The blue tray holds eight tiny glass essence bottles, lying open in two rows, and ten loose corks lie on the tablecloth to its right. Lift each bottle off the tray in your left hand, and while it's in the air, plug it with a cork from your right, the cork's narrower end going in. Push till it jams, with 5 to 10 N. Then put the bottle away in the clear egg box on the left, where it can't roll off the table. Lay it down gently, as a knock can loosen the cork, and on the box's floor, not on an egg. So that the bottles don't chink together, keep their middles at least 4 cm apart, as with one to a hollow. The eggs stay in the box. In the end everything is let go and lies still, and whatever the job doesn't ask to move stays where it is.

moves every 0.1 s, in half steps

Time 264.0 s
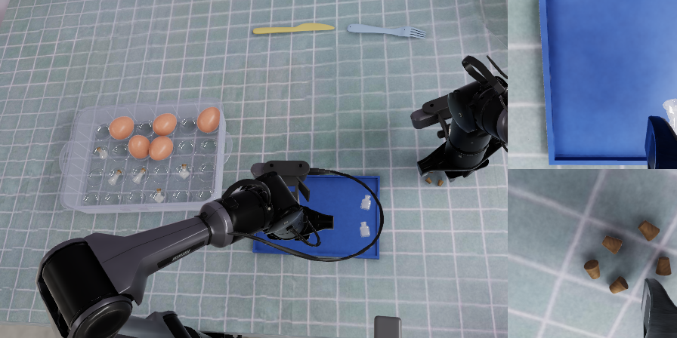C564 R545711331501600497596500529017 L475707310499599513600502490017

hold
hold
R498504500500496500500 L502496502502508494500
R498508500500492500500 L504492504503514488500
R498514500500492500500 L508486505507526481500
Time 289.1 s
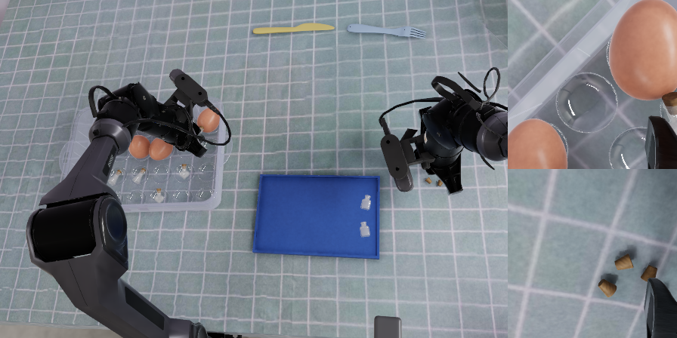C564 R536710336501599513480488597013 L430705358517596523569505428017

R537498509480532501500 L519530459484504497500
R535498512480532501500 L519532459482504497500
R531494510484528503500 L519530459482504497500
R531494510484528503500 L519532459482506497500
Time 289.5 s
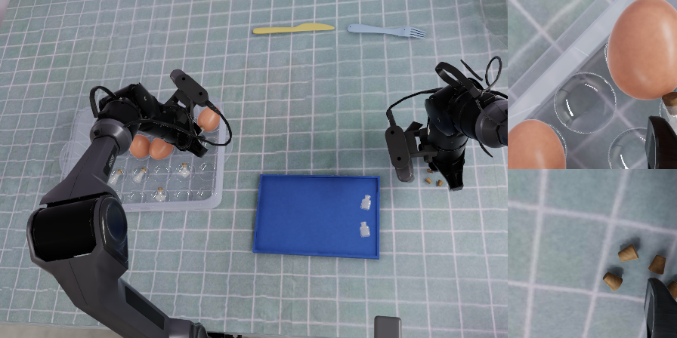C564 R538712336502600504489496599013 L430705358517596523569505428017

R531494510484528503500 L519534459482506497500
R529492510486526503500 L519532459482506497500
R525490510492568505500 L519532459482506497500
R521488509496610504500 L519532459482504497500
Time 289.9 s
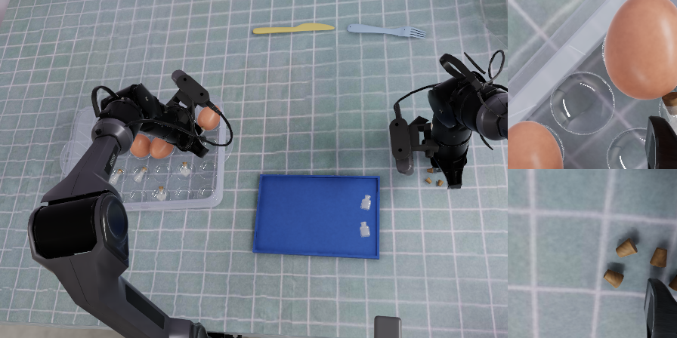C564 R540712336503600500508500600013 L430706358517596523569505428017

R517486511496596504500 L519530459484504497500
R517486511496560504500 L519528459484504497500
R519486511496528502500 L517526459482504497500
R519486509496518502500 L517526457482506497500
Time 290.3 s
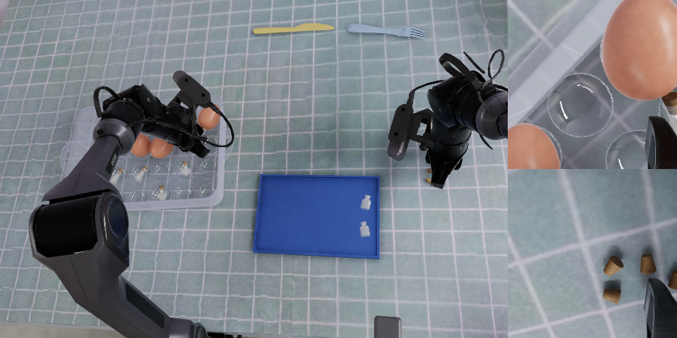C564 R540712336503600499535500594013 L430707358517596523569505428017

R519486509496516502500 L517524457482504497500
R519486511496514504500 L517522459484504497500
R515490509498510504500 L513518463486504497500
R508492503498506502500 L508512473488502497500
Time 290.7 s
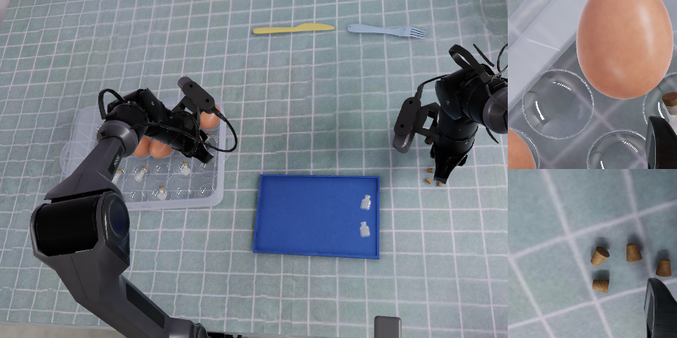C564 R542711337502600498541501591013 L432709355517597518568502427017

R502496502 L505504482492502499500
L503502490
L502500496
hold
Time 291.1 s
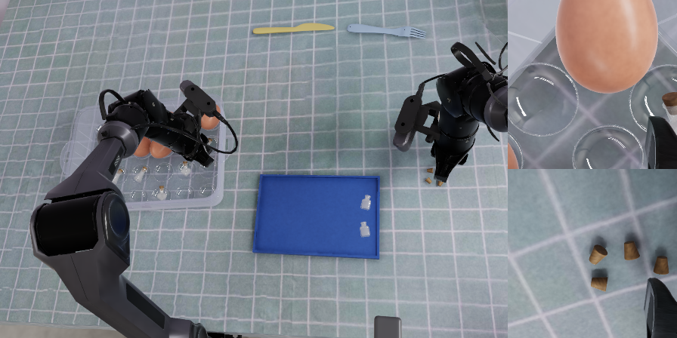C564 R542711337501600497541502591013 L432710353518597515568499426017

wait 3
R498504498500502500500
R494508496502504500500
R496514496
R496520496
R498520494
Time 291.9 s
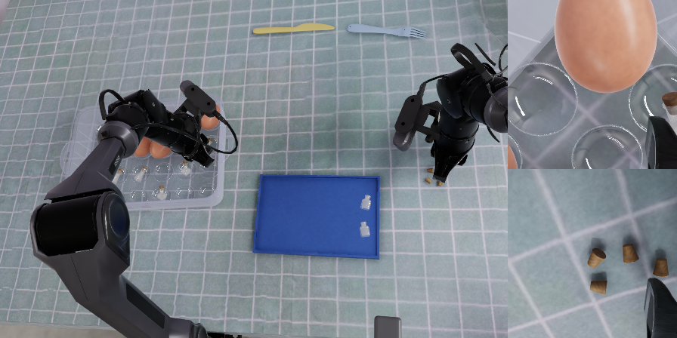C564 R542712337501600498543501590013 L432710353518597515568499426017

R498520494
R498520494
R498516494
R498514494
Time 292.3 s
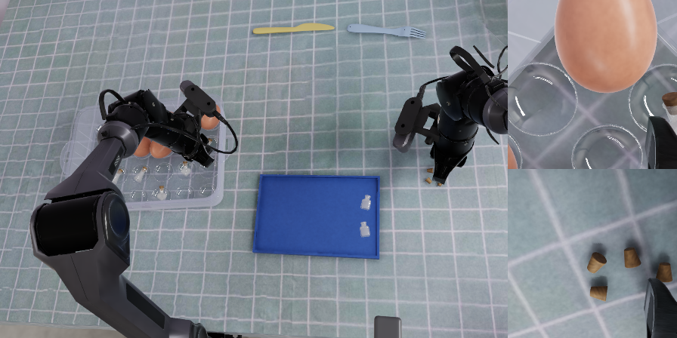C564 R542713337501600498543501590013 L432710353518597515568499426017

R498512494
R498510494
R498510494
R498510494
R498508494
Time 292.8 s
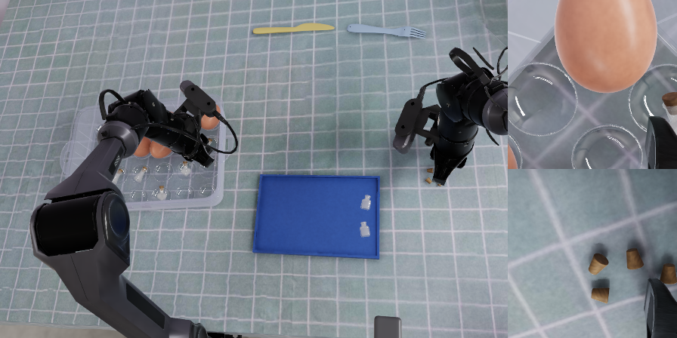C564 R542714337501600498544502590013 L432710353518597515568499426017

R498506496
hold
hold
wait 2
R500500500498500500495 L500500500500500500507
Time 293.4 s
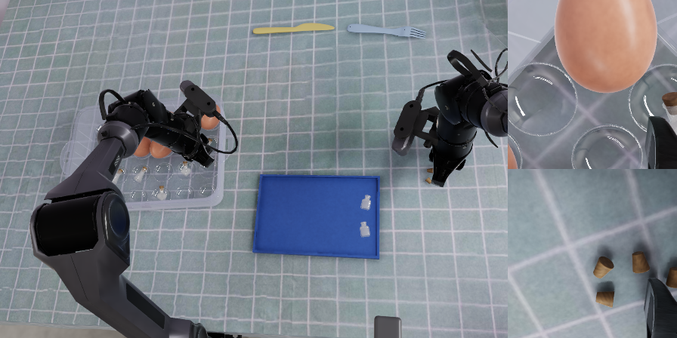C564 R542715337501600498543502590012 L432710353518597515568499426017

R500500500498500500495
R500498500500500500495
R500498502500500500495
R500486502500500500495 L500500500500500500514
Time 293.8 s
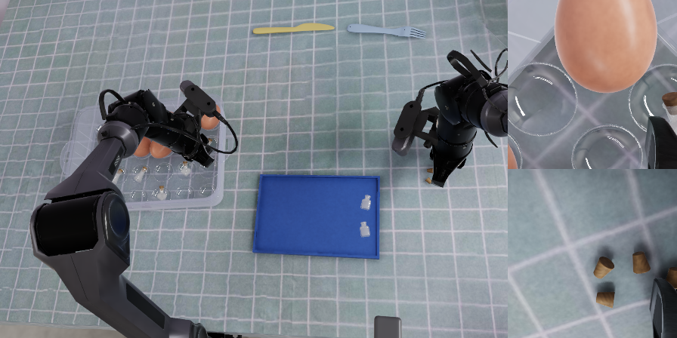C564 R542715337501600498543502590007 L432710353518597515568499426020

R500474500500500500495 L500500500500500500509
R500456502500500500507 L500498500
R498442504 L500496500
R496446506510490501500 L500488498
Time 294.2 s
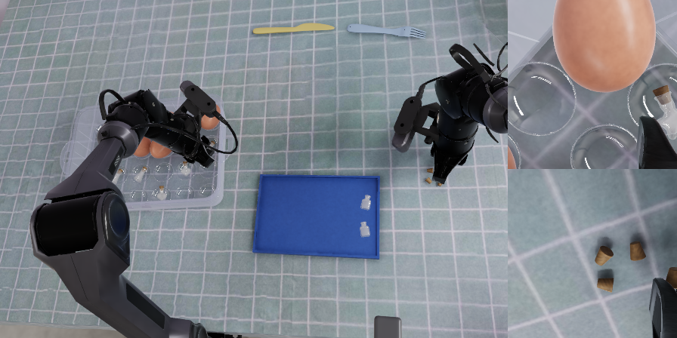C564 R542710337501600497543502590007 L432710353518597515567499426027

R496458504520482503500 L500480498
R496470504526472502500 L500466496
R496476504532464500500 L498458494
R496476506534462500500 L497452492
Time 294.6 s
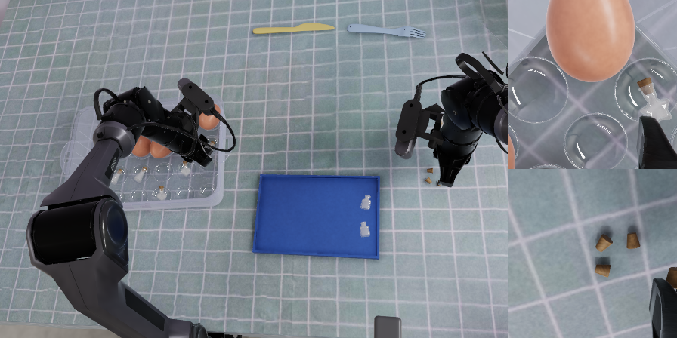C564 R541706336500600509531491595007 L433705352519597514567498426027

R494474506536462499500 L497452492
R494474506536462499500 L495452492
R492474507536460499500 L495452492
R493472509536460499500 L497452490
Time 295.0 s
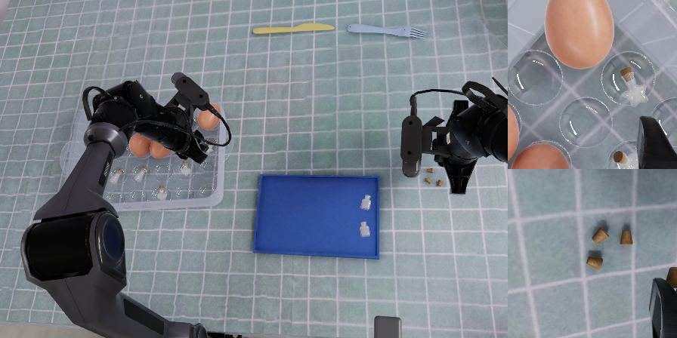C564 R541703336496596527511474596007 L433698350519597515568498426027

R493472509536462499500 L499450488
R492470507536462499500 L525464484496488504500
R492470507536462499500 L553478480490476507500
R492476507526472500500 L543490487492480507500
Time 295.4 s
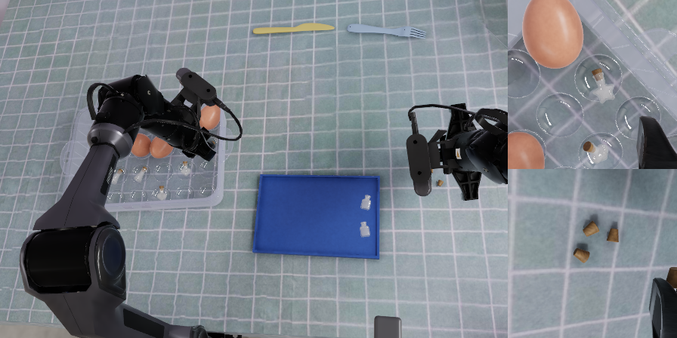C564 R540700336490591541492458590007 L439693347517598512572496431027

R492476507526472500500 L547496487492476507500
R492474505530470500500 L555498484493474509500
R494478504524476500500 L541498489496478506500
R492476505526476500500 L547500487497476508500
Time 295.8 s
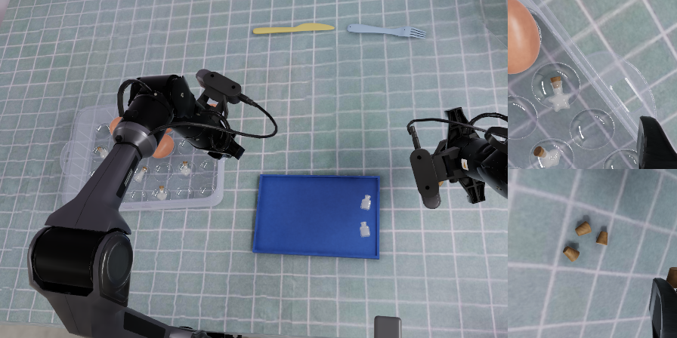C564 R539698336483585550480448583007 L449692344513599510580496440027

R492472505530472500500 L555502484497474510500
R496476506524478500500 L543502487499478508500
R498476506524480498500 L545508485499482508500
R498476506526480498500 L553516480499486508500
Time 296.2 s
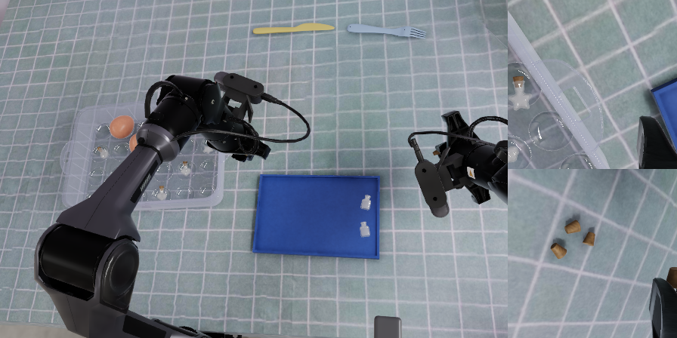C564 R538696336476579557469439573007 L458692341509599511586498449027

R498476504526480500500 L558522476497486508500
R496474504528478500500 L562530470494488506500
R496472504528478500500 L562534468494490506500
R496472504528478500500 L566534465496492506500
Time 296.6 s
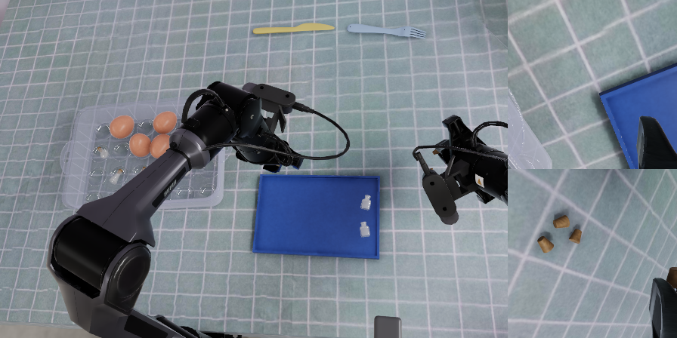C564 R537693336469571563461430560007 L469695335506600508589499454027

R498478506520484501500 L545526479498494504500
R498478504520484501500 L547526483502494504500
R498474504522484500500 L555530482502494504500
R496472502526482500500 L568534475502492502500
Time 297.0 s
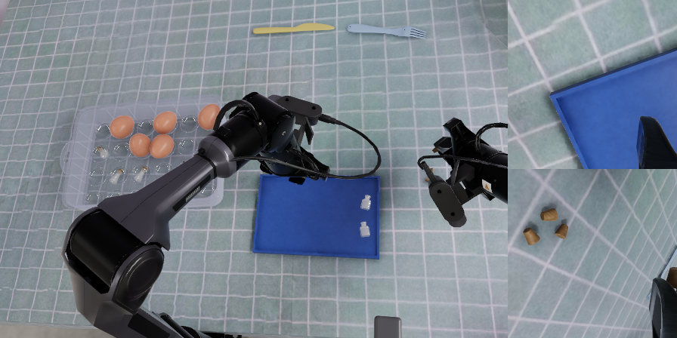C564 R537691336463565567456425549007 L479698330503600507590500457027

R498476502522486500500 L549528483502494502500
R498476502522486500500 L551526484504494502500
R498474502524484500500 L559526482506492502500
R496472500526480500500 L571530477506492502500
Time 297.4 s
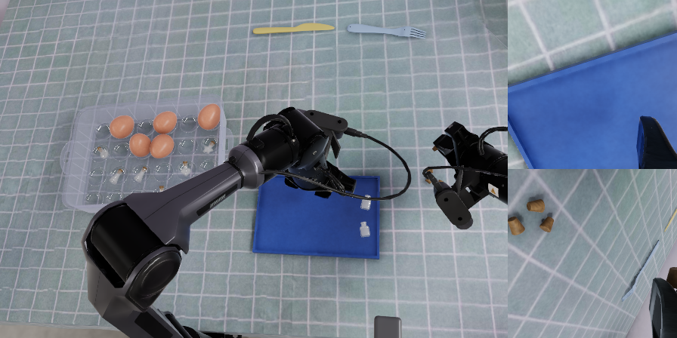C564 R536689336458558570452420537007 L487702325502600506592501460027

R496476500522486500500 L555522488506494500500
R496476500522486500500 L552518492506494498500
R498478500522486502500 L550516495508494497500
R498478502520486503500 L550514495508494497500
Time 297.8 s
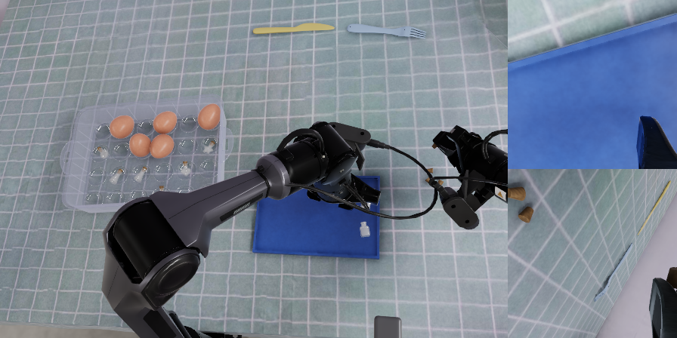C564 R536686336452550572450417524007 L495705321501600507593502463027

R496482500518488501500 L546514497508494497500
R498488498514490501500 L534510502506494498500
R500490498512492501500 L530510504506496498500
R500490500512492501500 L526508506506498496500
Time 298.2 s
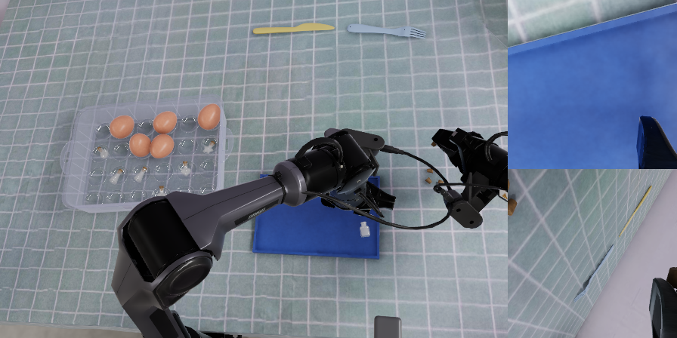C564 R535684336448544573449415515007 L500706319501600508594502466027

R498490500512492501500 L526508506506498498500
R498490498510492501500 L524508506506498498500
R500492498510492501500 L524508504506498498500
R500492498510492501500 L524508504506498498500
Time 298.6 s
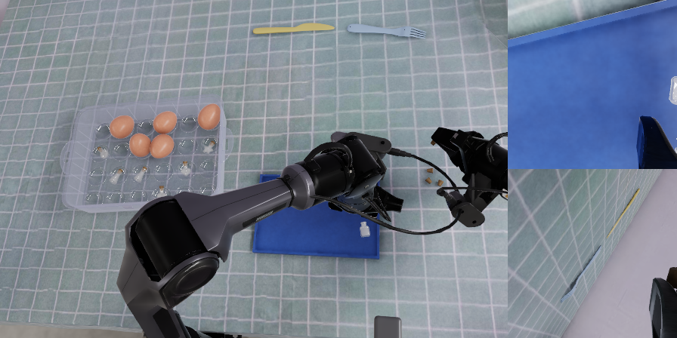C564 R535683336444540573449414508007 L503707317501600509594502467027

R500494498510494501500 L521506507506498498500
R500494498506496500500 L517506509506500498500
R502496500 L513504511506500498500
R504498500 L511504513506500498500
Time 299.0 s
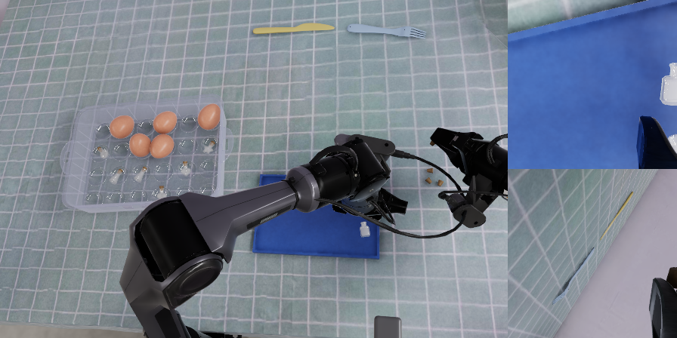C564 R534683336443539572449414505007 L504708317501600509595502468027

R504496500 L509502513
R504496500 L509502513
L507502510
L504502506
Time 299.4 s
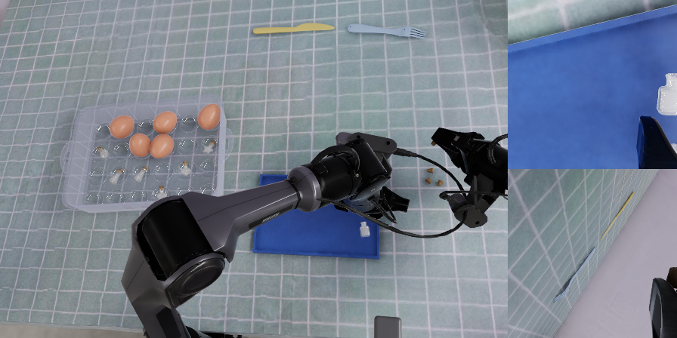C564 R535683336443539572448414505007 L505708318502599511595502468027

hold
hold
hold
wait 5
L504506502500502498495
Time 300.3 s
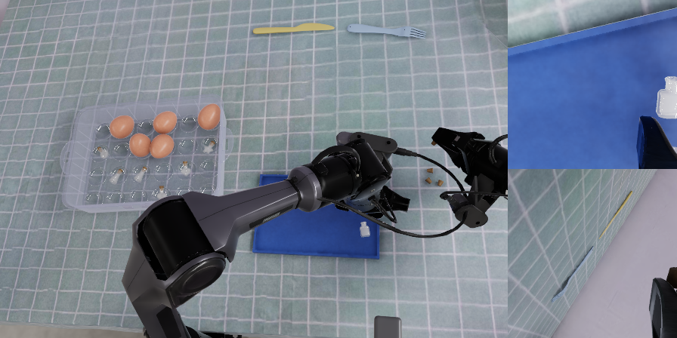C564 R535682336443538572449414504007 L505708319502599512595502468026

L508510505500506498495
L508518505
L504524502
L500524502
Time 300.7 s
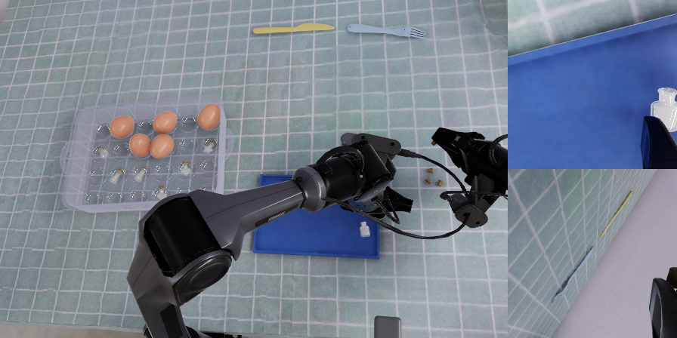C564 R535682336443538572449414504007 L507711319504599512594501466022

L496522500
L492520499
L488520499
L488518499
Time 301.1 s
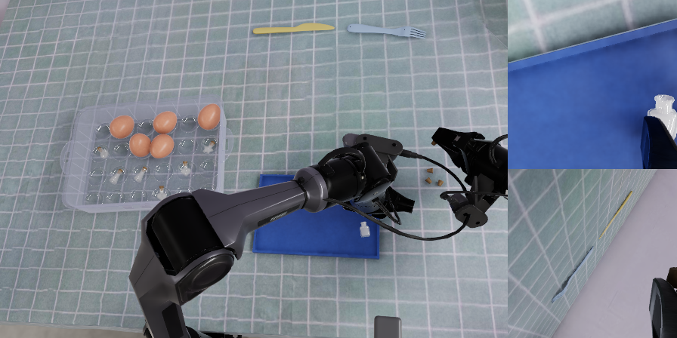C564 R535682336443538572449414504007 L508712319505599513594500466022

L488516497
L488516497
L488516497
L488516497496500504495
L488516497496500504495
L490514497496500504492
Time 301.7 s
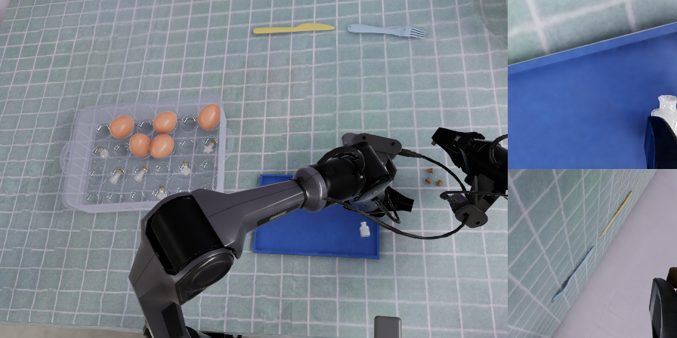C564 R535682336443538572449414504007 L507712320505599513594500466017

L490514495496500504492
L491514493496500504494
L493514492496500504495
L491514493496500504495
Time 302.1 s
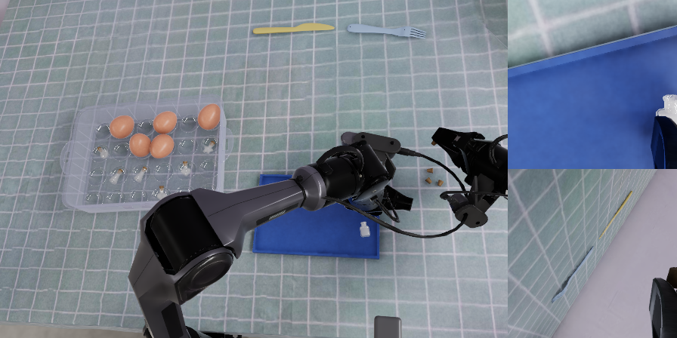C564 R535682336443538572449414504007 L507711320505599513594500466009

L491516491496500504495
L491518493496500504495
L491518493496500504500
L489518491496500506500
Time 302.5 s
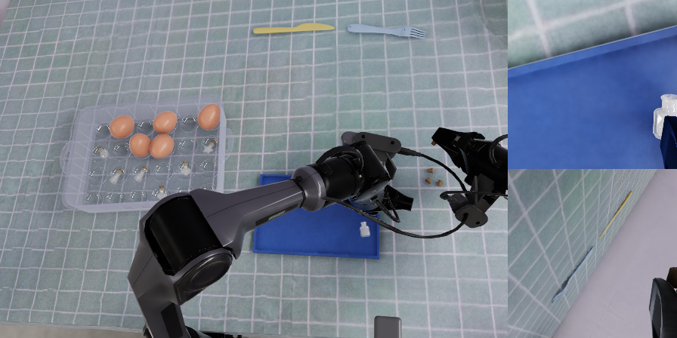C564 R535682336443538572449414504007 L508711320505599514594499466000

L489518491496500506500
L491518493496500504500
L491518493496500504500
L491516493496500506500
L489506493496500506500
L491496493496500504500
L491482493496500506500
L492466495496500504500
L494470494
L500472498
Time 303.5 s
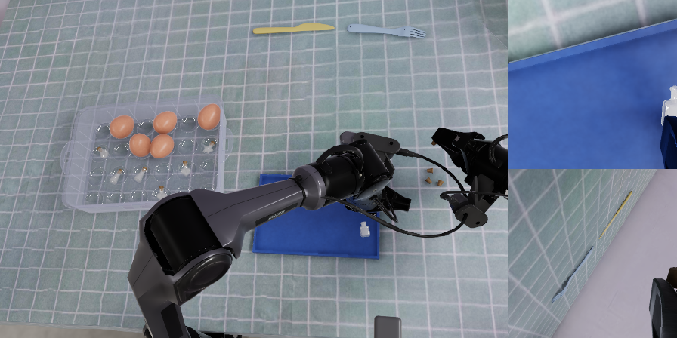C564 R535682336442538572449414504007 L506711320502599512594502466000

L504474500
L506474500
L506474500
L506474500
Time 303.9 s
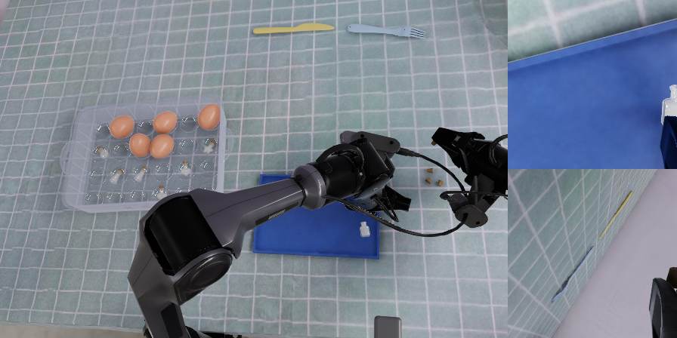C564 R535682336442538572449414504007 L506710320502599512594502466000

L504478500
L504484500
L502492500
L502496500
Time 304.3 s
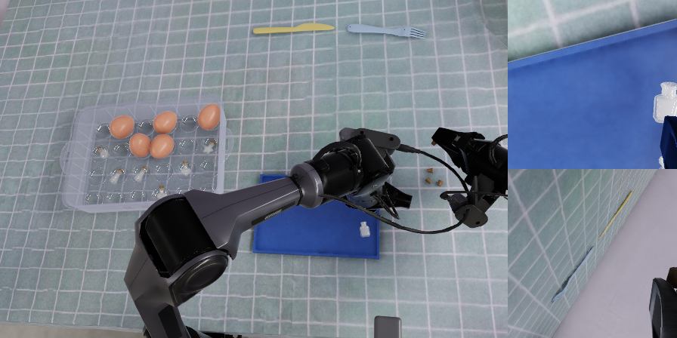C564 R535682336442538572449414504007 L506708320503599512594501466000

hold
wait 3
R523496508502508500500 L500500500500510502536
R547494515502516500500 L500500500500520504536
R564490520504522500500 L500500500498528504523
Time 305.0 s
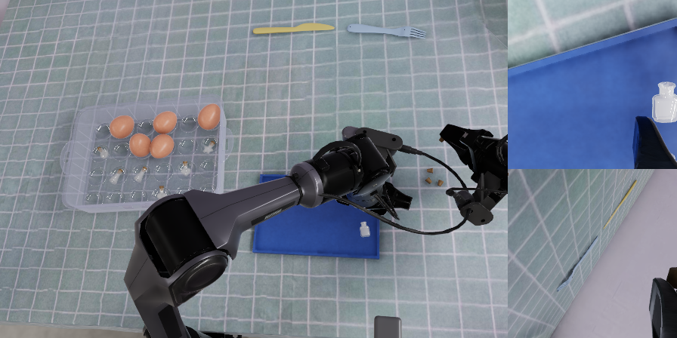C564 R539682337446538575449414507007 L506707320503599512592502460033

R564488520504522500500 L500502500498528506500
R555490516504518500500 L498504502498526506500
R543492513504514500500 L496506502498520504500
R535494510502512502500 L496508502498520504500
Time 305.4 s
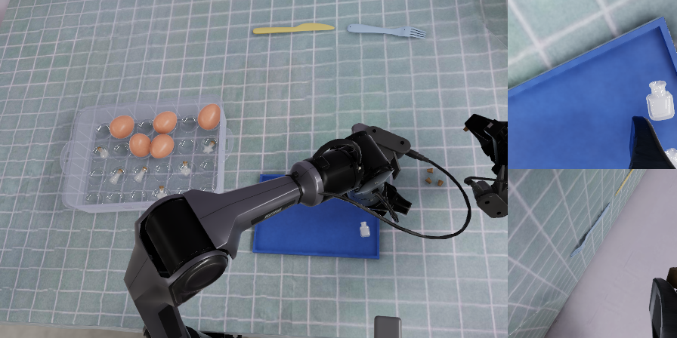C564 R548680340454537581450414510007 L507706320503599511585503447035

R529494508502510500500 L496510502498520506500
R527492508502508500500 L496510502498520506500
R523494508502508500500 L496510502496518506500
R519496507502506500500 L496512502496514504500
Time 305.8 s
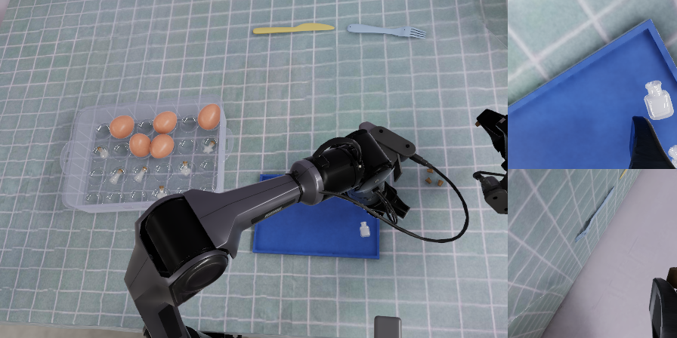C564 R552680341458536583450414512007 L507706320503599511578504437035

R510498505 L494514504496524506500
R506498504 L494514504497534508500
R502498502 L494514504497542508500
L494514504497544508500
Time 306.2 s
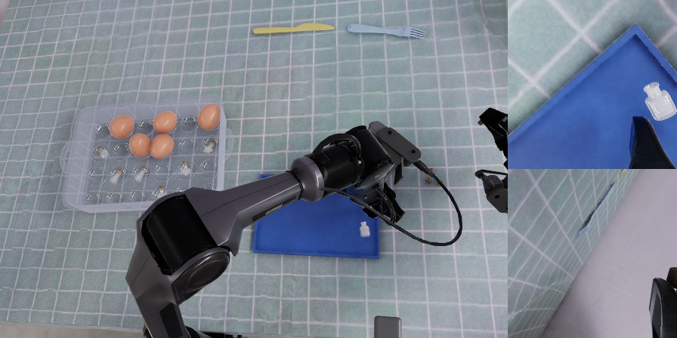C564 R553679341458536584450414512007 L507706320503600509564505424035

L494514504497544508500
L496514504495546508500
L496514504495546508500
L494514502495546508500
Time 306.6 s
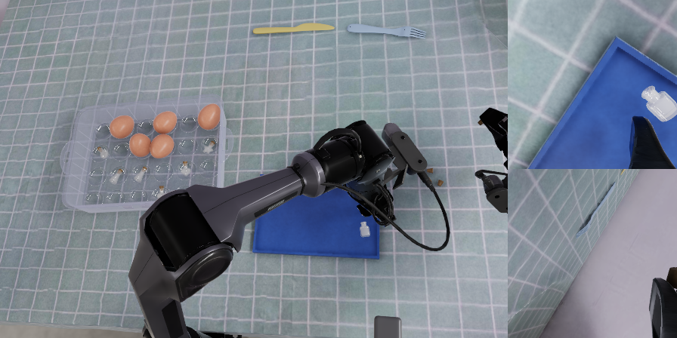C564 R553679341459535584450414512007 L507706321502600507541506409035

L494514502495546508500
L494514502495546508500
L494514504495546508500
L494514502494546506500
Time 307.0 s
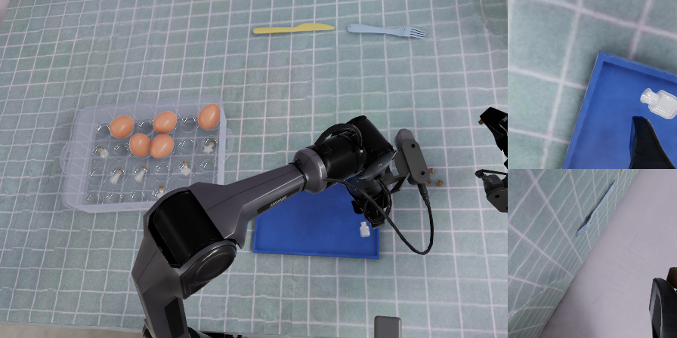C564 R553679341459535584450414512007 L507706321501600505515505401035

L494514502494546506500
L494514502494546506500
L494516502494546506500
L494516502494544506500
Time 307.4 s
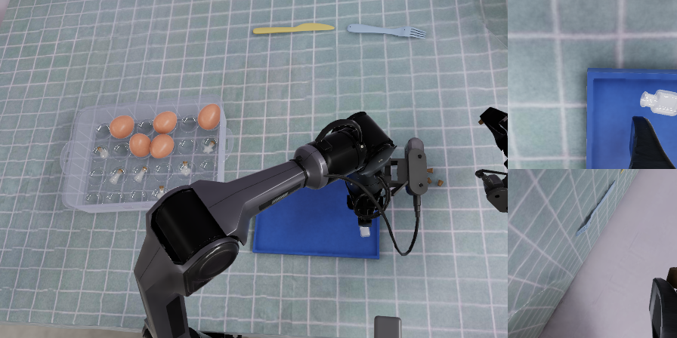C564 R553679341459535584450414512007 L507706321500600503488503401035

L494514502492542505500
L496514502492538505500
L494514502494532504500
L494514502494526504500
